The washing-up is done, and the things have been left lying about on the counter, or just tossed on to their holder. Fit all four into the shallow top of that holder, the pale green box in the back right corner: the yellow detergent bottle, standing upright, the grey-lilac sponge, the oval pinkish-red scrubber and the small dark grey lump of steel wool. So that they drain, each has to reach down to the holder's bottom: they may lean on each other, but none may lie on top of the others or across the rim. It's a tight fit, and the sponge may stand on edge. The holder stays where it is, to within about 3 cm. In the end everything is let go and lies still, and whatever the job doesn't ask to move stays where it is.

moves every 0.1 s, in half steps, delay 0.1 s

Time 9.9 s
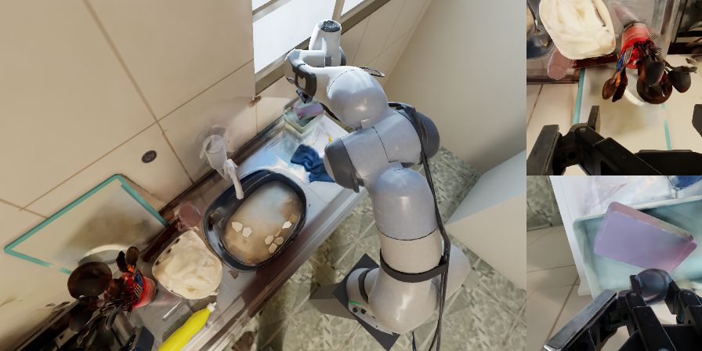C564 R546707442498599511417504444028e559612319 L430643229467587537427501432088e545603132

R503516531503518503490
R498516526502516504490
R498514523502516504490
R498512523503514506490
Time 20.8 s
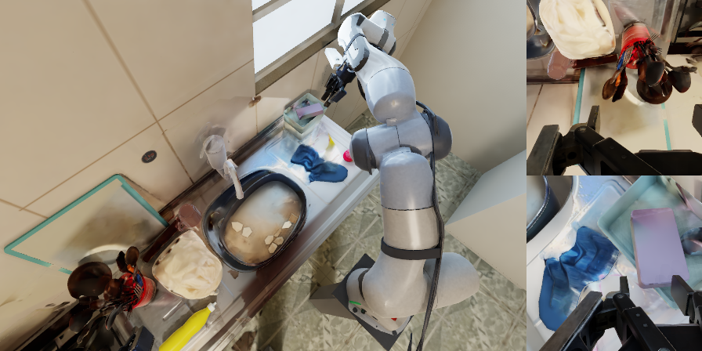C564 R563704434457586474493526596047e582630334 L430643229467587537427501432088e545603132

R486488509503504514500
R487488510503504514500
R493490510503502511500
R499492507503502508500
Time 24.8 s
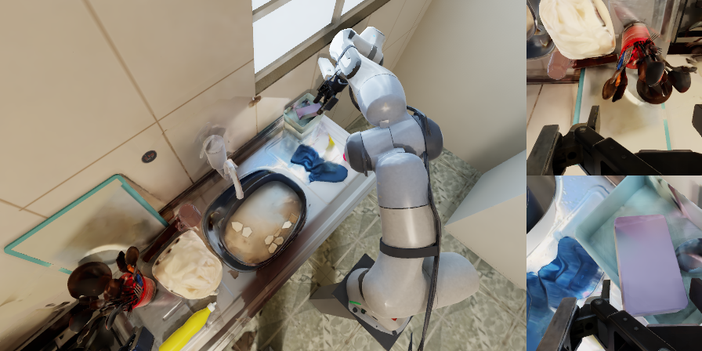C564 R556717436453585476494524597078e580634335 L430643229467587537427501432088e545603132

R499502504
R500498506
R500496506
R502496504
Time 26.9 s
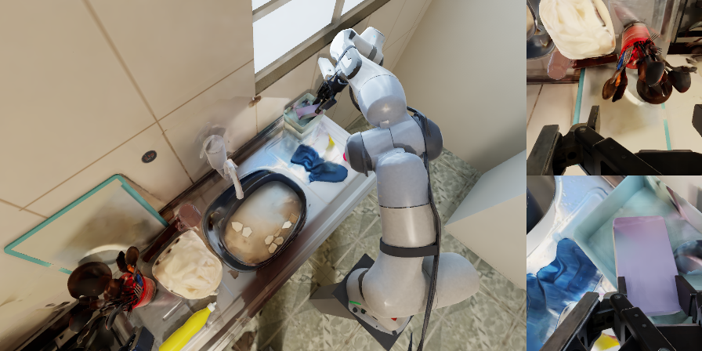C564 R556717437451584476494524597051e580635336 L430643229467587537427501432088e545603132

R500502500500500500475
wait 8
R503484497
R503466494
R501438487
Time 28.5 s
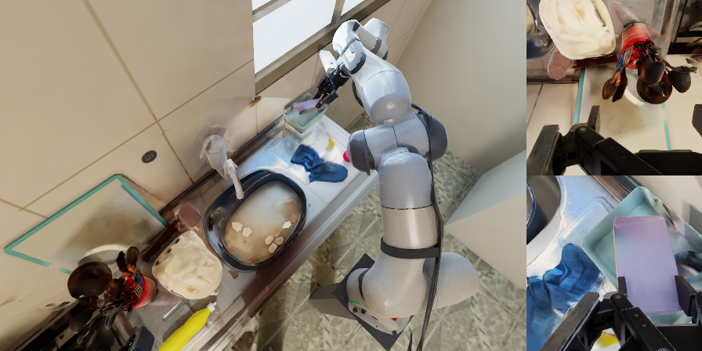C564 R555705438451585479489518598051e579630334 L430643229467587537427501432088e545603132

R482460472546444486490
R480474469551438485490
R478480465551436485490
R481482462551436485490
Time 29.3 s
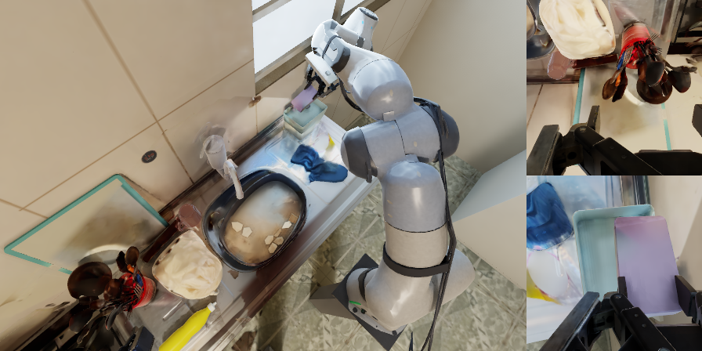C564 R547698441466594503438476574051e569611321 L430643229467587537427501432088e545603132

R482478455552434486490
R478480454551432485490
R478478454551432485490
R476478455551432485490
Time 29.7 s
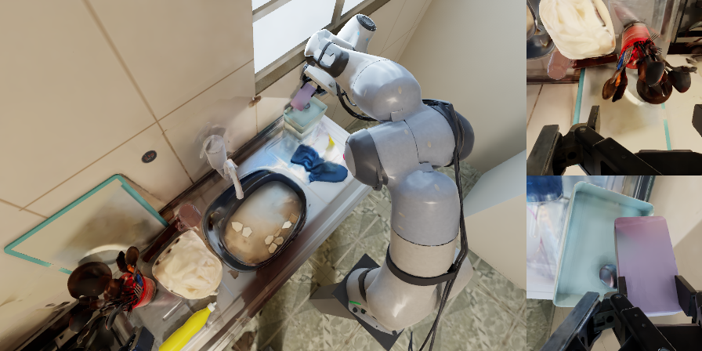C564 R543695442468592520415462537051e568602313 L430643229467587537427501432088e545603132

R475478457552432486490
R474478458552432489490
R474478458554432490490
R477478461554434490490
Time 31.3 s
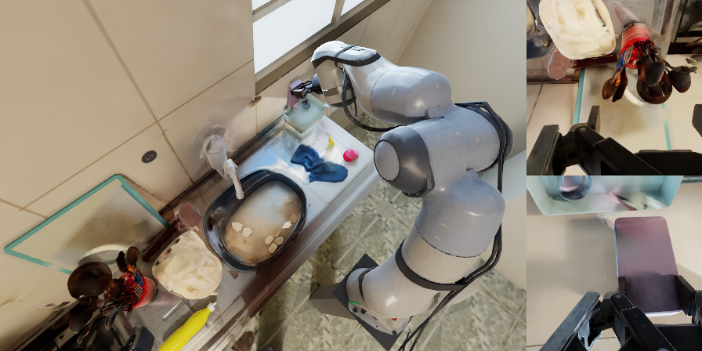C564 R532692440443567547431493428051e577594308 L430643229467587537427501432088e545603132

R494506475
R494504475
R495504476
R498504476
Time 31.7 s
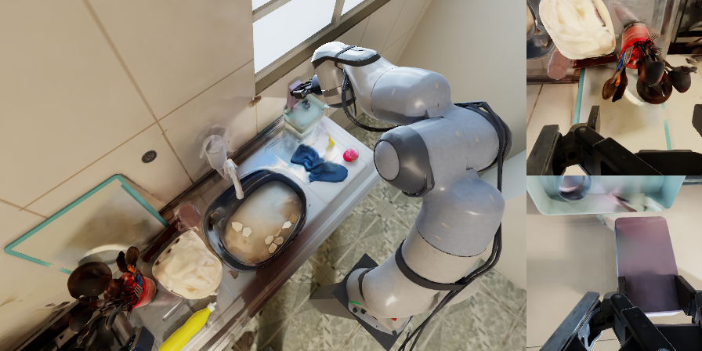C564 R531692439443568547432494427051e577594308 L430643229467587537427501432088e545603132

R500500480
R501494484
R504490490
R503490494
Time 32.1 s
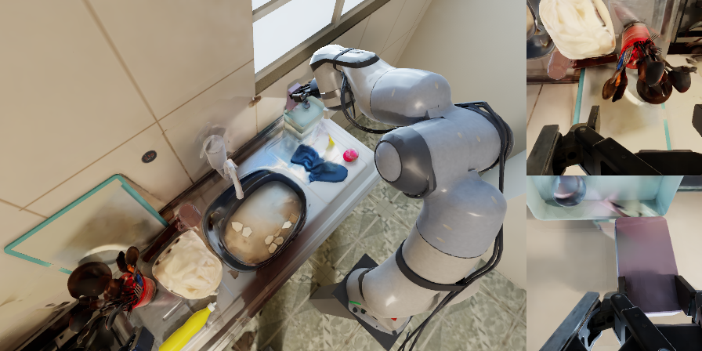C564 R531693437444568547433495426051e577594307 L430643229467587537427501432088e545603132

R501496499
hold
R499504501
R499504504
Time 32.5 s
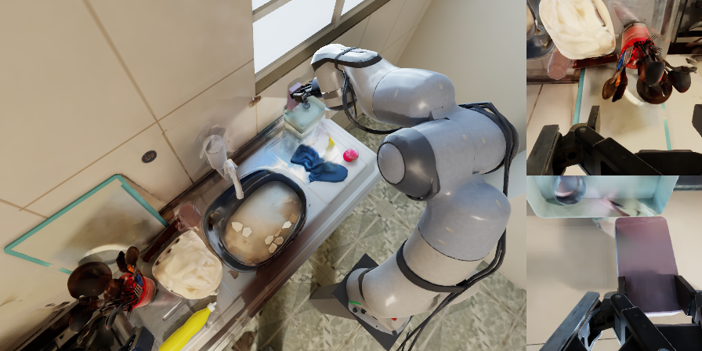C564 R531692436444568547432495426051e577593306 L430643229467587537427501432088e545603132

R499504504
R499502504
R499502504
R499502504
R499502504
R499502504
R499502504
R499502504
R499502504
R499502504
R499500504
R499500504
R499498504
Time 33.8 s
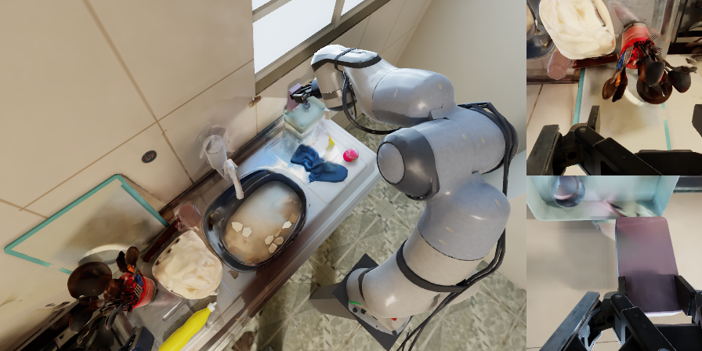C564 R531692436444568547432495426051e577593306 L430643229467587537427501432088e545603132

R499498504
R499498504
hold
hold
hold
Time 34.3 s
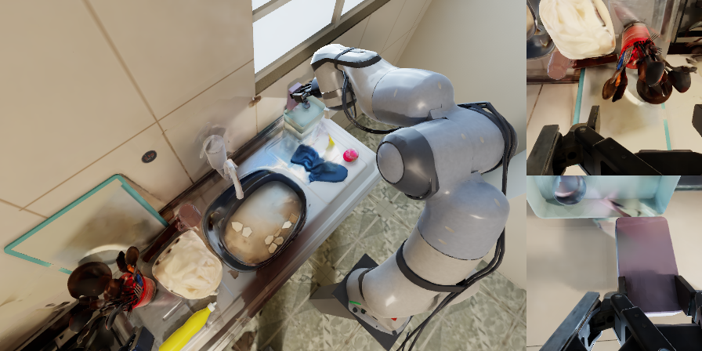C564 R531692437444568547432495426051e577593307 L430643229467587537427501432088e545603132

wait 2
R500518500500502497490
R501538501503502494490
R501550501503502494490
R501554501503502494490
R500548503
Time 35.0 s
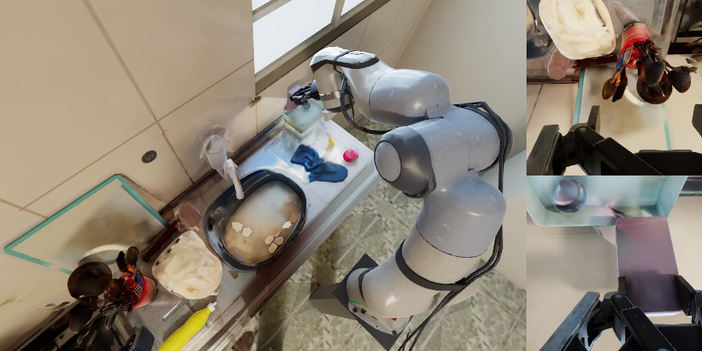C564 R531698436444568547432495426050e577595309 L430643229467587537427501432088e545603132

R502530504
R502522504
R503516506
R502516504
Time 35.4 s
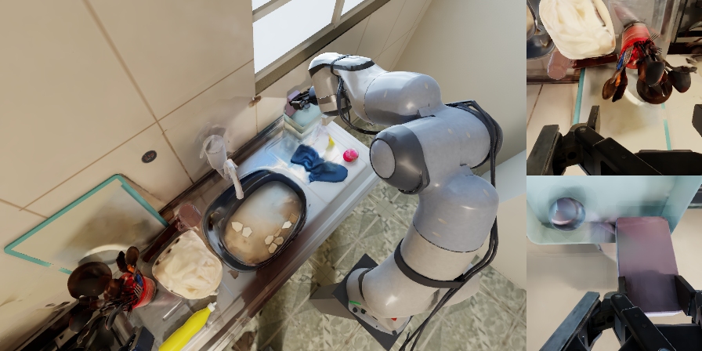C564 R531702436444569547432496426050e576597311 L430643229467587537427501432088e545603132

R503518503
R503520503
R504522504
R504516504
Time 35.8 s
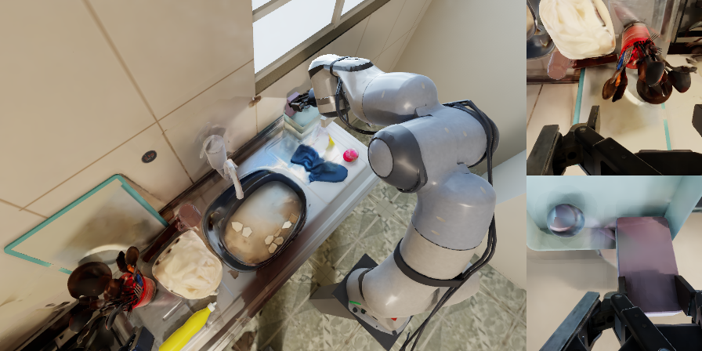C564 R531705436444569547432496426050e576598312 L430643229467587537427501432088e545603132

R504510504
R504504504
R504500504
hold
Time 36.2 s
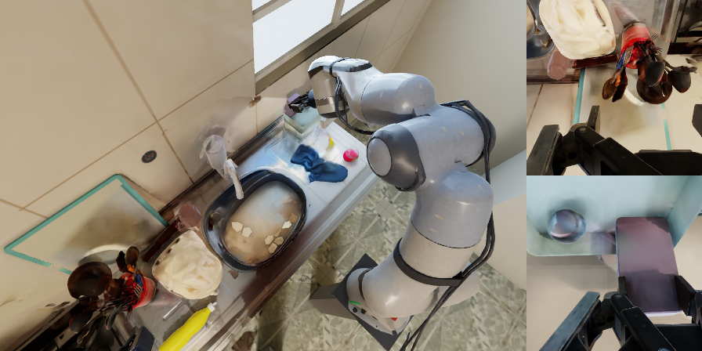C564 R531706437445569547432496427050e576599313 L430643229467587537427501432088e545603132

hold
hold
hold
hold
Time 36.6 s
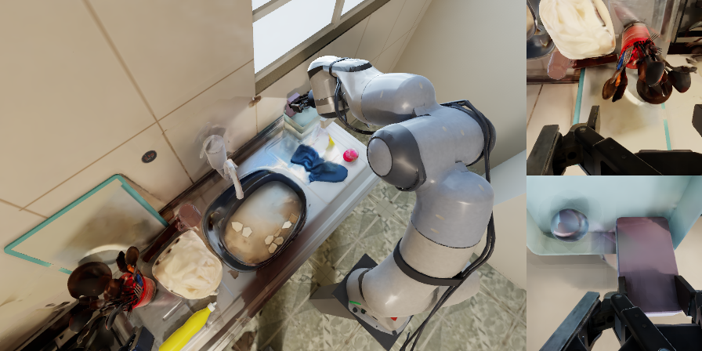C564 R531706437446569548432497427050e576599313 L430643229467587537427501432088e545603132

R501500499500500500527
R499500499500500500527
R499500499500500500527
R499500499500500500517
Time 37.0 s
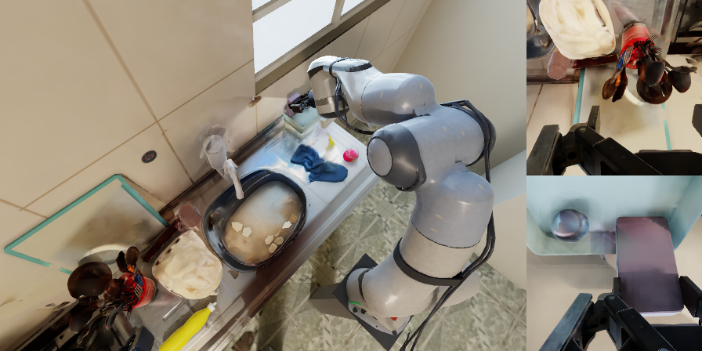C564 R531706437446569548432497427072e576599313 L430643229467587537427501432088e545603132

R500500497500500500505
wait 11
R507486493
R511470488
R522442480
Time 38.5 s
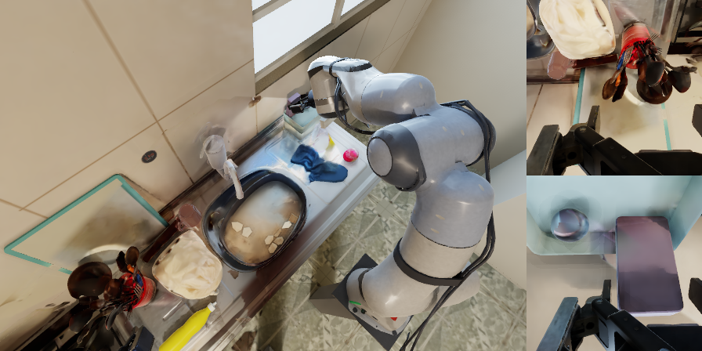C564 R531706437446569549432497427077e576598312 L430643229467587537427501432088e545603132

R530418468
R557406458496504499500
R580406449490510499500
R608448454479530499500
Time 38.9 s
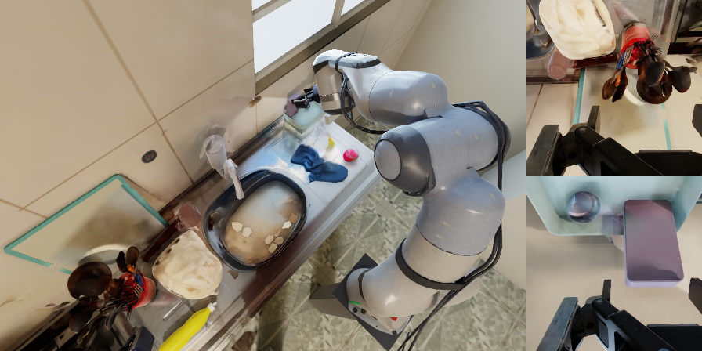C564 R538695437448568552429499430077e578594307 L430643229467587537427501432088e545603132

R627490461469548498500
R636532465463562495500
R635556469460570492500
R632568461462572494500
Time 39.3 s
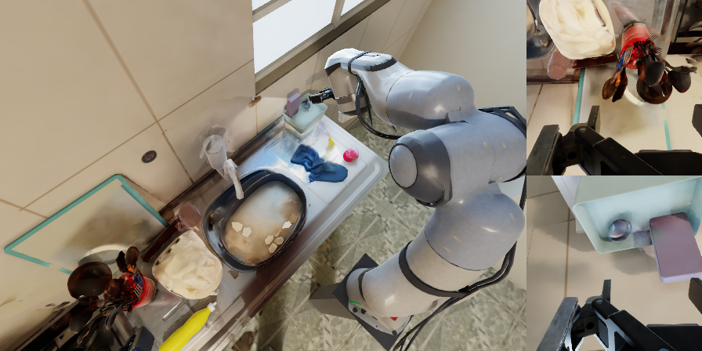C564 R556694434460574554414491449077e580589301 L430643229467587537427501432088e545603132

R629570452462574494500
R625572434463574492500
R621574420463574492500
R606572402465574494500
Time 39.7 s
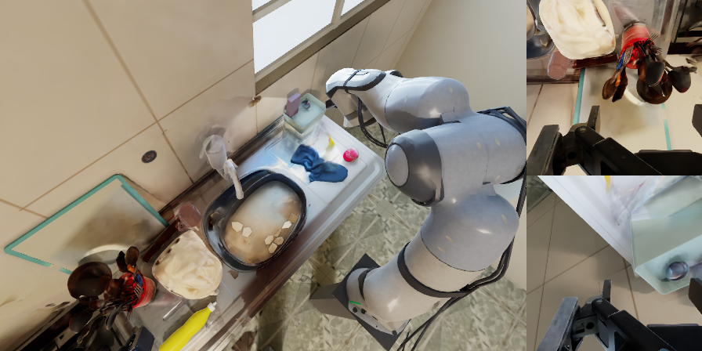C564 R579706426485587548401487492077e578589301 L430643229467587537427501432088e545603132

R591568388466576492500
R577562380466576492500
R564560373466576492500
R550568387470564494500
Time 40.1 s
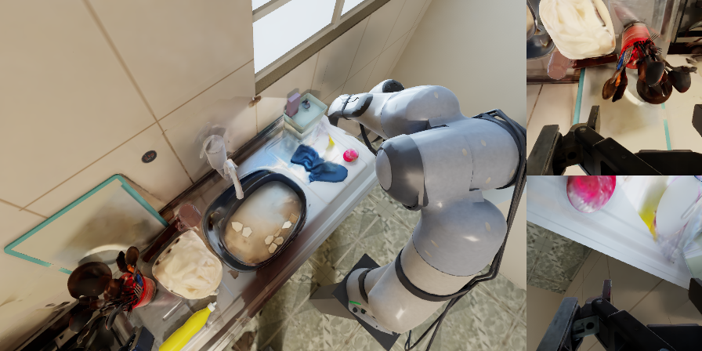C564 R591715412501593536404491527077e574589299 L430643229467587537427501432088e545603132

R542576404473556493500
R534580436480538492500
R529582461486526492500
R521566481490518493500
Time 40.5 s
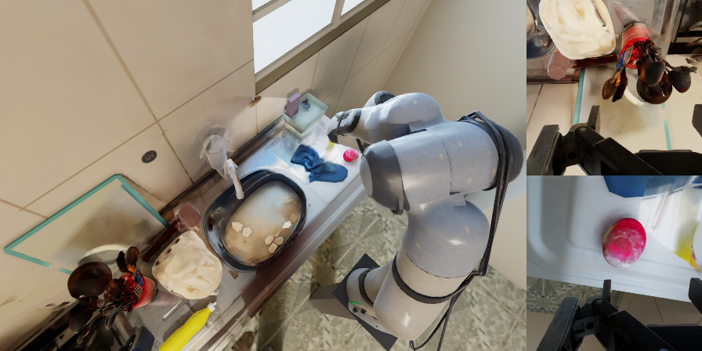C564 R596728397510597521415497553077e567591299 L430643229467587537427501432088e545603132

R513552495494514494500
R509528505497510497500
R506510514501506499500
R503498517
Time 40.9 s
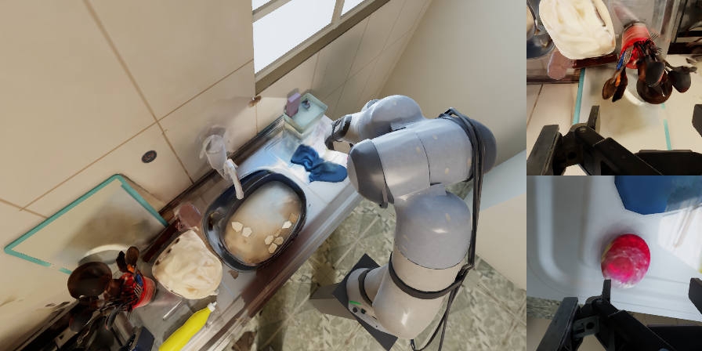C564 R598735395513598517417501556077e565594303 L430643229467587537427501432088e545603132

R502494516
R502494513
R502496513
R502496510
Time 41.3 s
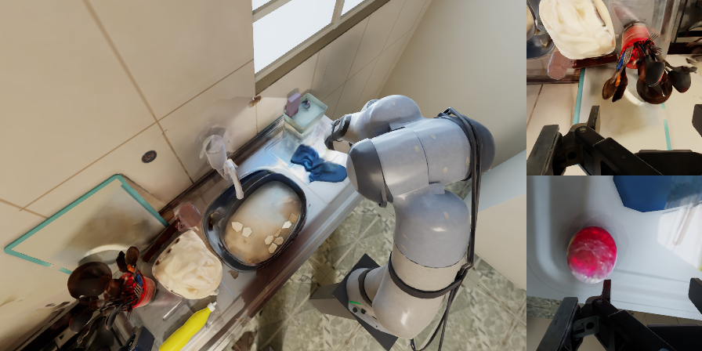C564 R598734396513597518417501556077e565594303 L430643229467587537427501432088e545603132

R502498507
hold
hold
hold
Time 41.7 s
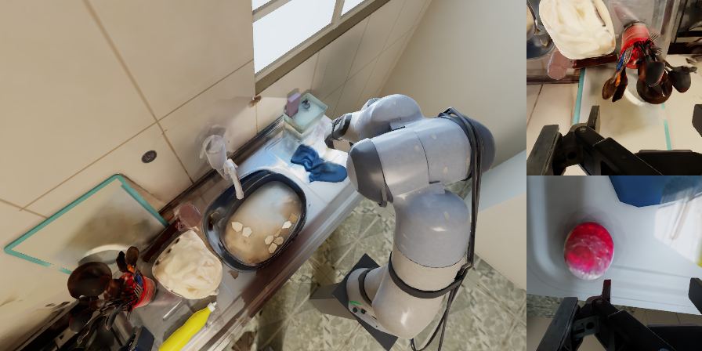C564 R598734397513597519418500557077e565595304 L430643229467587537427501432088e545603132

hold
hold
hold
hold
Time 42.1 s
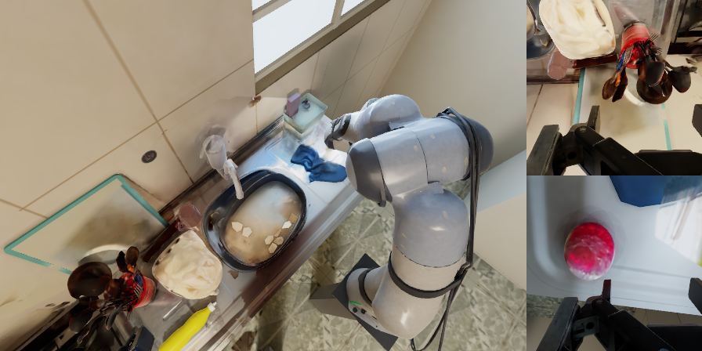C564 R598734397513597519418500558077e564595304 L430643229467587537427501432088e545603132

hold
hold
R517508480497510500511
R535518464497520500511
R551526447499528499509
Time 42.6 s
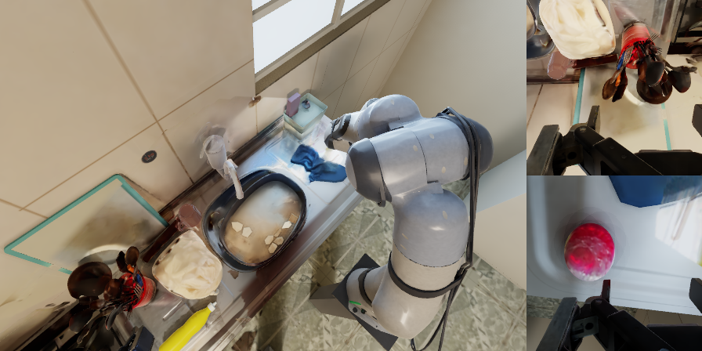C564 R598735396514597518420500559083e564595304 L430643229467587537427501432088e545603132

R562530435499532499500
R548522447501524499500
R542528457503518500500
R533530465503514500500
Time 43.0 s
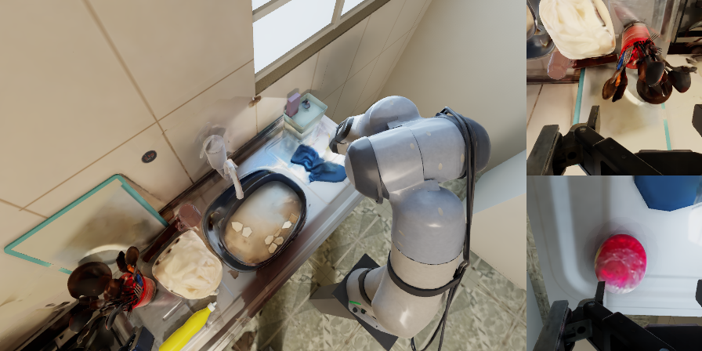C564 R606739389516598514429502570087e565596306 L430643229467587537427501432088e545603132

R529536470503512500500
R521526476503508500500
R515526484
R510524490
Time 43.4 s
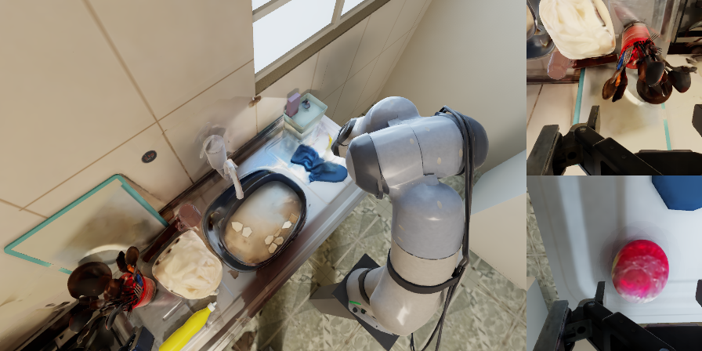C564 R610744387517598513433501575087e566598309 L430643229467587537427501432088e545603132

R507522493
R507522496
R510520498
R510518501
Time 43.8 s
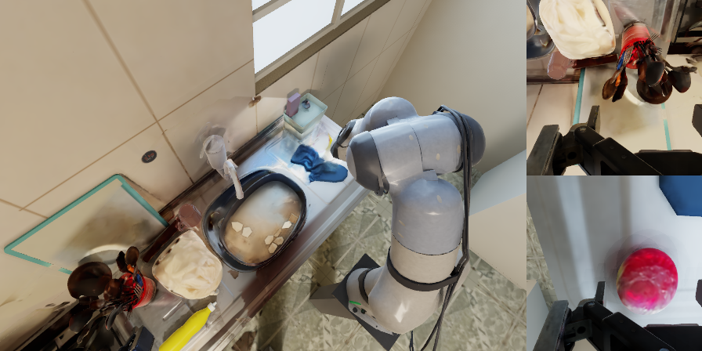C564 R610748385516598513434501575087e567599311 L430643229467587537427501432088e545603132

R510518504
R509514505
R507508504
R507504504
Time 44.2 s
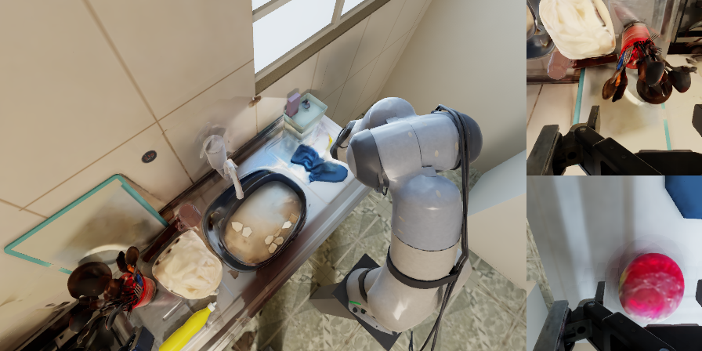C564 R610750386516598513434501575087e568601312 L430643229467587537427501432088e545603132

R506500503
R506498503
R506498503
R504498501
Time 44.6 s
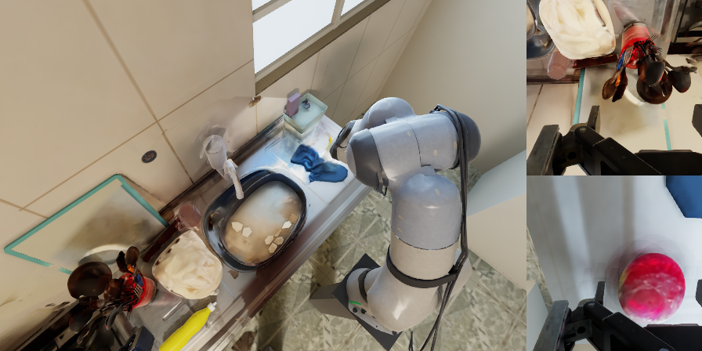C564 R610750386516598514434501575087e568601313 L430643229467587537427501432088e545603132

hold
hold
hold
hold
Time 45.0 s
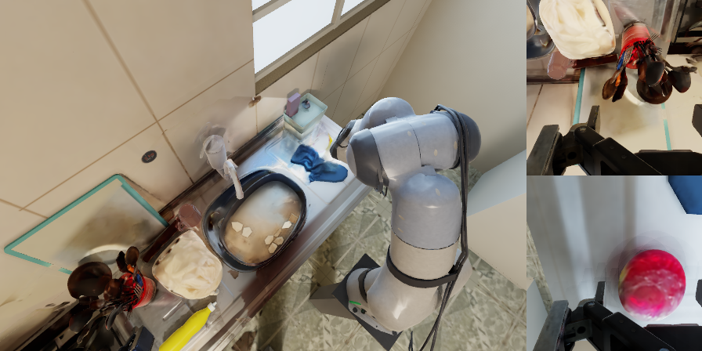C564 R611750386517598515433500574087e568601313 L430643229467587537427501432088e545603132

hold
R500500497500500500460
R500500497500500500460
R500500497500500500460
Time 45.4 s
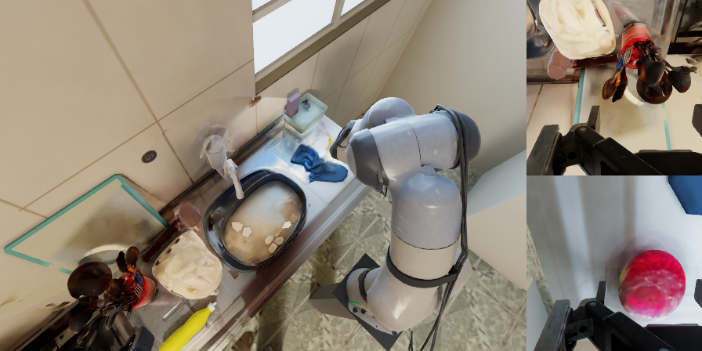C564 R611750386517598515433500574069e568601313 L430643229467587537427501432088e545603132

R500500497500500500460
R500500497499500499475
R500500497499500499476
R500500497499500499476
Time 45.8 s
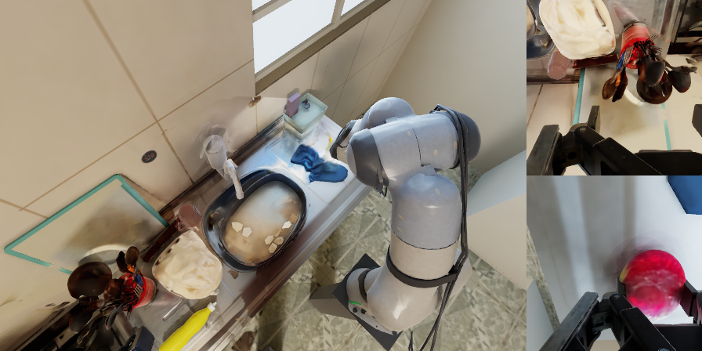C564 R611750386517597515433500574053e568602313 L430643229467587537427501432088e545603132

R500500497499500499476
hold
hold
hold
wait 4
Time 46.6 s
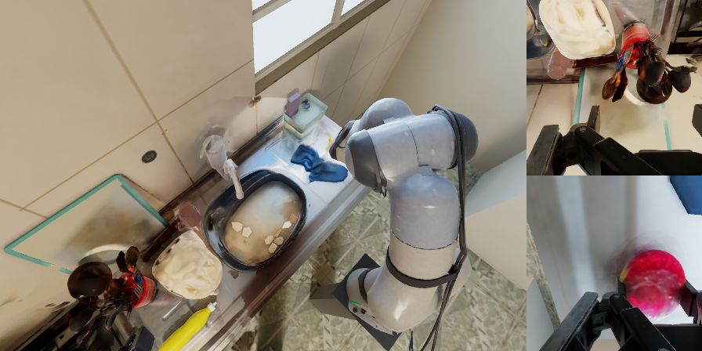C564 R611750386518597515432501574053e567602313 L430643229467587537427501432088e545603132

hold
hold
R499482499
R499464499
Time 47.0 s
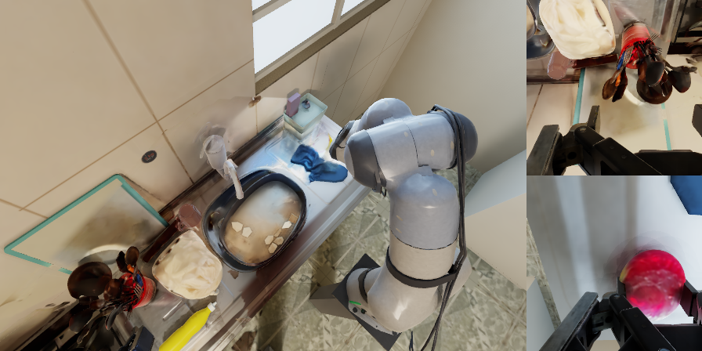C564 R611750386518597514433501574053e566601312 L430643229467587537427501432088e545603132

R497436500
R493410499
R467392494502490504490
R442382488503480506490
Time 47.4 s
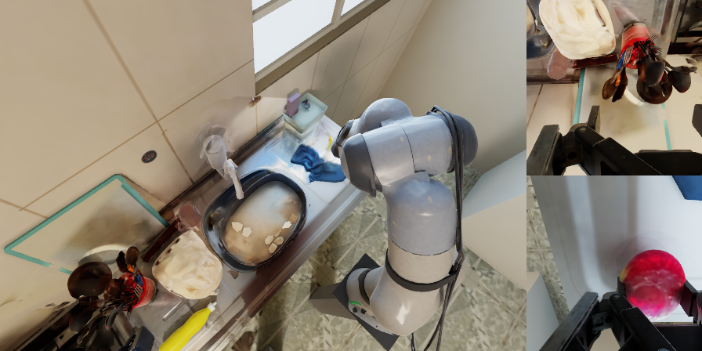C564 R613741387520597513433504574053e564598307 L430643229467587537427501432088e545603132

R405400481502456507490
R378422474502438510490
R364444472500424508490
R362452476500416508490
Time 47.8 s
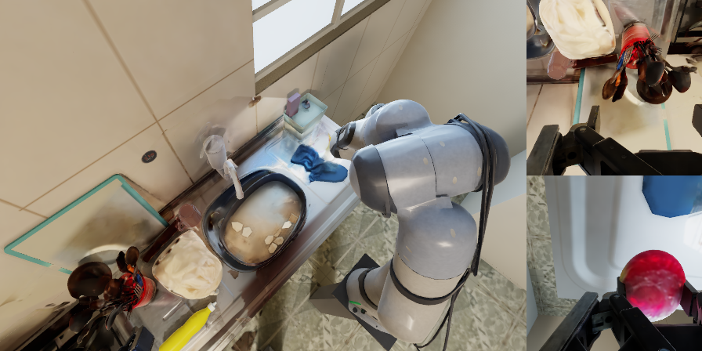C564 R598730385516597517417504556053e565589295 L430643229467587537427501432088e545603132

R368450490502414507490
R370446503504412507490
R367440522504412507490
R365436537504412507490
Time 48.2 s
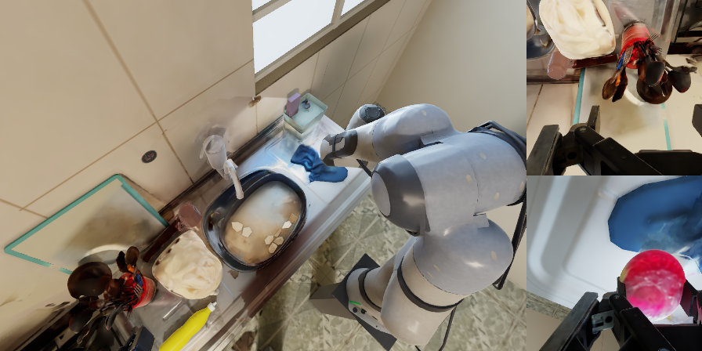C564 R579725384506598520401503517053e570584288 L430643229467587537427501432088e545603132

R370434561503412506490
R380430584504412504490
R399430608504414504490
R412434623503416506490
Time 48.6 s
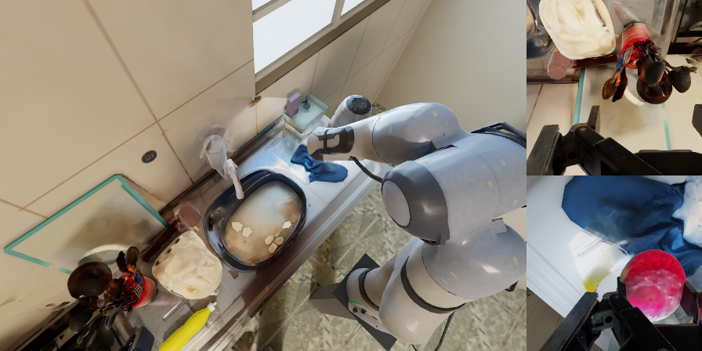C564 R561719389497598520403502478053e572583287 L430643229467587537427501432088e545603132

R428444636503416503490
R439454644503416503490
R445466650503416503490
R449472654503418503490
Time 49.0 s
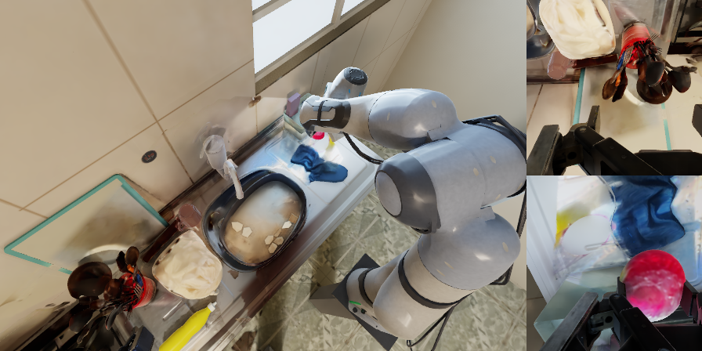C564 R550709405487598516424501435053e570587294 L430643229467587537427501432088e545603132

R453476647503424503490
R456480638503432506490
R460498617503442506490
R464516598503450508490
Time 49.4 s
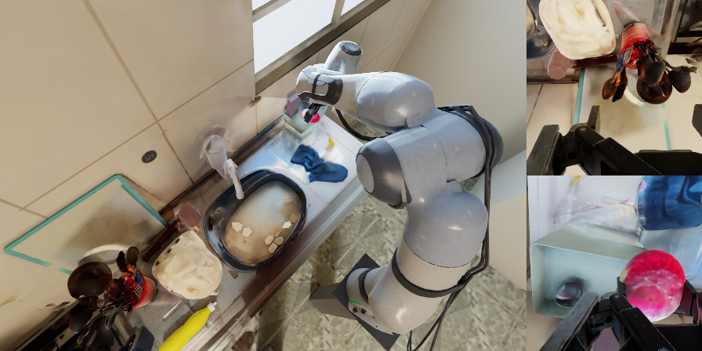C564 R546706421484598510451501413053e568595305 L430643229467587537427501432088e545603132

R473526571503462508490
R478528551503472508490
R482514539503482508490
R482498530503490511490
